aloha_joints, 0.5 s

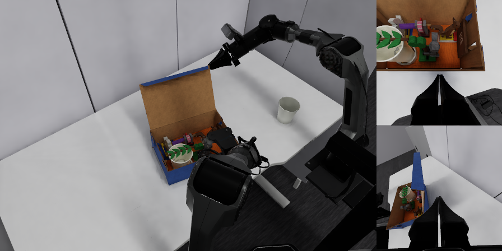R joints -2 116 -93 62 64 -81, 471 -152 218, 32 81 -50, 85 -48 -23, 0. L joints -66 101 -50 46 32 -88, 224 13 68, 48 -14 -86, -27 -96 0, 0. Camera -128 424 879, 51 -40 -76, -62 -79 0
[-1.151, 1.758, -0.881, 0.809, 0.565, -1.533, 0.00, -0.041, 2.022, -1.626, 1.084, 1.124, -1.413, 0.00]

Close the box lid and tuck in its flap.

[-1.138, 1.807, -0.885, 0.865, 0.527, -1.590, 0.00, 0.030, 2.039, -1.585, 1.120, 1.038, -1.435, 0.00]
